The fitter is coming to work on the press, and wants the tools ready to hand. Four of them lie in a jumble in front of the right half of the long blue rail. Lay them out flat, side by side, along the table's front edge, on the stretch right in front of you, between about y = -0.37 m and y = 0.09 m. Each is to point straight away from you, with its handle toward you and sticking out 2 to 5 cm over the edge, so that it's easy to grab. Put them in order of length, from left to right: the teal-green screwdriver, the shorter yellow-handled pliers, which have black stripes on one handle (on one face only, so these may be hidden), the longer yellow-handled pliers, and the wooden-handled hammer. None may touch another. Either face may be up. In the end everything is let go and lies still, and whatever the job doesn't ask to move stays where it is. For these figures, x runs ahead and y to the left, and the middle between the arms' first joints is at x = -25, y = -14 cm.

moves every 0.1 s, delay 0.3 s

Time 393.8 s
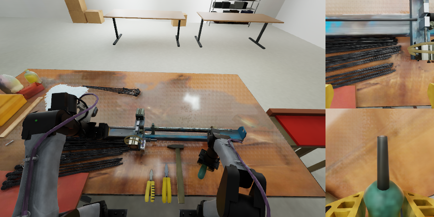C546 R559684316499600492586497449033 L429621333502586550600499499093

R457491488502498499500
R466490490503499500500
R468490491503501500500
R465490490503500500500
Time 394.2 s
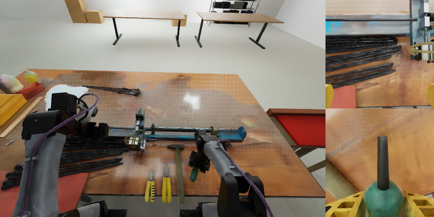C546 R546683313501600493591496458033 L429621333502586550600499499093

R457490490503498500500
R466490492503499500500
R468490493503500500500
R465491495504500500500
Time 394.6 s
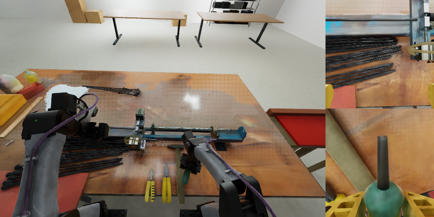C546 R534683310502600493593496465033 L429621333502586550600499499093

R457491495504498501500
R464491499504499501500
R463489503505500501500
R459488504505500502500
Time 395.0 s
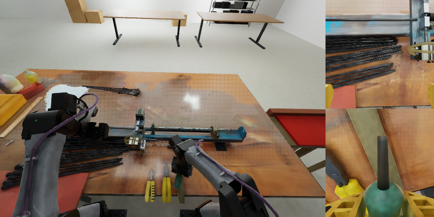C546 R524684306504600492596494471033 L429621333502586550600499499093

R451489502506497502500
R460490503505499502500
R460490502505499503500
R458489501505499503500
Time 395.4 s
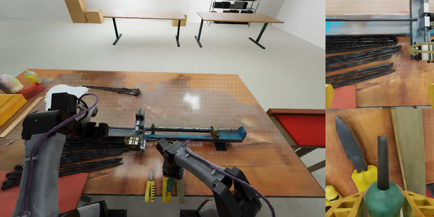C546 R514684304505600492597494477033 L429621333502586550600499499093

R450489500505497503500
R458489501505498503500
R459489501505499503500
R458489499505498503500
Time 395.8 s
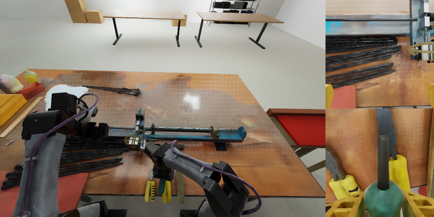C546 R501684302505600494599494484033 L429621333502586550600499499093

R450489498505496503500
R459490498504497502500
R461491498504498502500
R460492497504498502500
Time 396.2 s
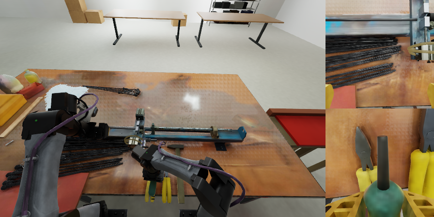C546 R491684301505600495599495490033 L429621333502586550600499499093

R453492495504496501500
R463492495504496501500
R475503497503498500500
R486511499503501500500
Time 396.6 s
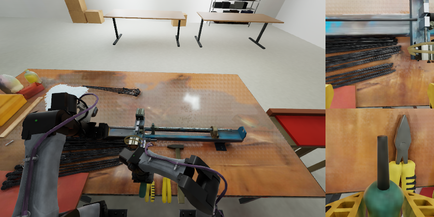C546 R478685299503600496600496496033 L429621333502586550600499499093

R486517501503501500500
R485517502504501501500
R486513501504500502500
R490511500504501502500
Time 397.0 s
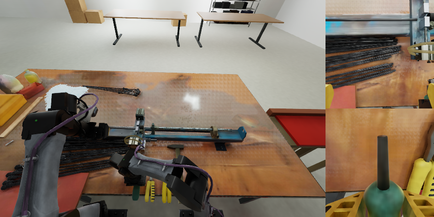C546 R473689298505600496600495500033 L429621333502586550600499499093

R492509500504501501500
R494508500504502501500
R494507500504502501500
R495507500504502501500
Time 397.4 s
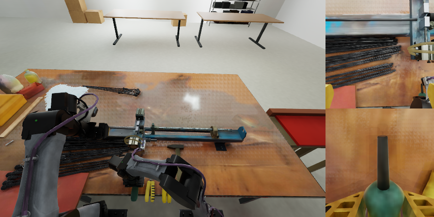C546 R471695298504600496600496501033 L429621333502586550600499499093

R495506501503502500500
R495506501503501500500
R496503501503501500500
R496500501504501501500
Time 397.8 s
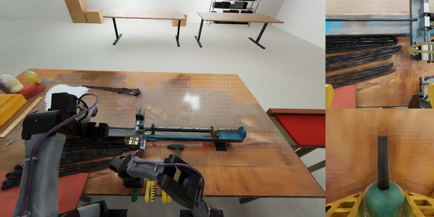C546 R470698298504600496600496500033 L429621333502586550600499499093

R496498500504501501500
R496498500504501500500
R496498501504501500500
R496498501504501501500
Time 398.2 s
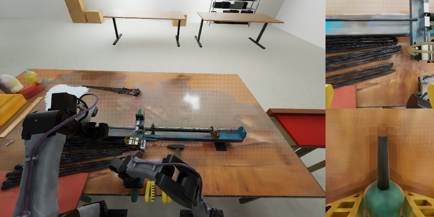C546 R470699298504600496600496500033 L429621333502586550600499499093

R496498501504502501500
R496498501504501501500
R496498501503501500500
R496498501504501501500
R496498501504501501500
R496498501504501500500
R496498501504501500500
R496498501504501501500
R496498500504501501500
R496498500503501500500
R496498501504501500500
R496498501504501501500
R496498501504501501500
R496498501503501500528
R496498501503501500528
R497498500503501500517
R497497500503501500500
R497498500503501500500
R497497500503501500500
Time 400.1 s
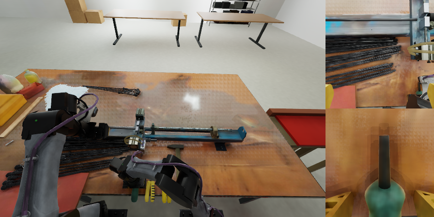C546 R470699298504600496600496500060 L429621333502586550600499499093

R497486500503501500500
R497474500503501500500
R498454500504501500500
R498435501504501501500
R507423506507501501500
R518416511510501501500
R532419516512501500500
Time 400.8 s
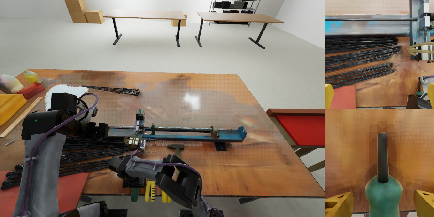C546 R470694298505600496600495500060 L429621333502586550600499499093

R541424521514501499500
R546428526515501498500
R547430527516500497500
R534446519513499498500
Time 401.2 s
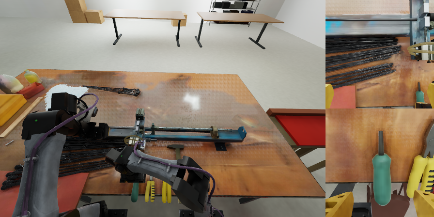C546 R475672302502600503600498499060 L429621333502586550600499499093

R523462511510498498500
R514476504508498498500
R508480503507499499500
R506480504507500500500
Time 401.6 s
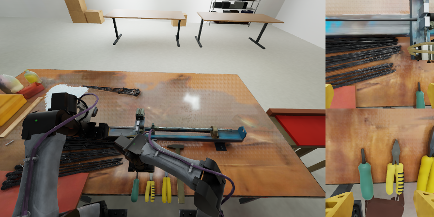C546 R483661307503599510600497498060 L429621333502586550600499499093

R505480503506500500500
R505480503506500501500
R504480504507500501500
R504481504507500501500
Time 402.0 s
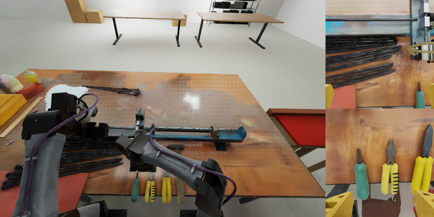C546 R484661307504599510600496499060 L429621333502586550600499499093

R504481504507500501500
R504481504507500501500
R504481504506500501500
R504481504506500501500
R503482503506500502500
R503483502505500502500
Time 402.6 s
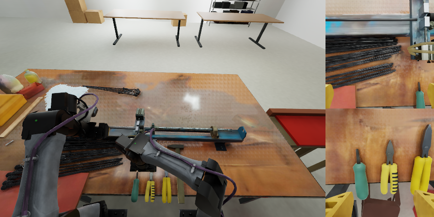C546 R484661308505599511600495499060 L429621333502586550600499499093

R503484502505499502500
R502484502505500502500
R502484502505500502500
R502484502505500502500
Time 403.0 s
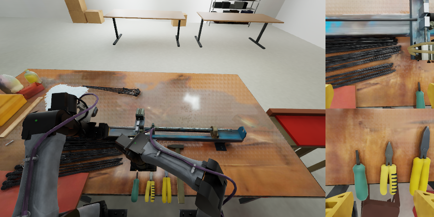C546 R484661308505599512600495499060 L429621333502586550600499499093

R502484502505500502500
R502484502505500502500
R502485502504500502500
R502489501503500501500
R501496500
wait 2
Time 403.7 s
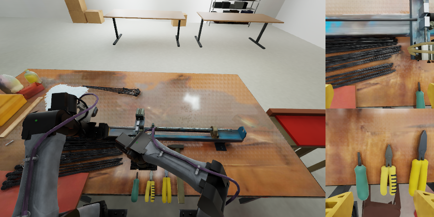C546 R485656309503599516600497498060 L429621333502586550600499499093

hold
hold
hold
hold
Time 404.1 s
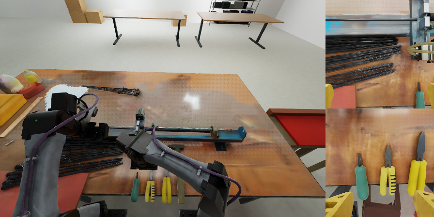C546 R485656309503599516600497498060 L429621333502586550600499499093

hold
hold
hold
hold
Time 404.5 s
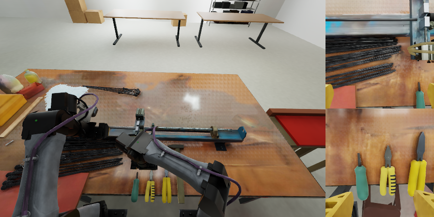C546 R485656309503599516600497499060 L429621333502586550600499499093

hold
hold
hold
hold
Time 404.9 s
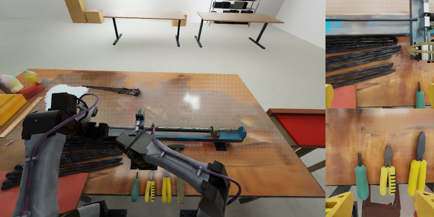C546 R485656309503599516600497499060 L429621333502586550600499499093

done
